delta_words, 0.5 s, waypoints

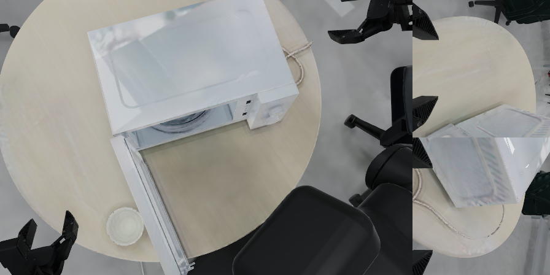R 320 888 543, -77 59 26, 33 1 94, 108. L -367 920 25, -15 64 76, 97 -4 23, 82. Camera 1097, 0 97 23, 100 0 0

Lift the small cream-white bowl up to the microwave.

L right 88 down 79 near 45 tipnear 9 cw 20 tipright 6 close 53
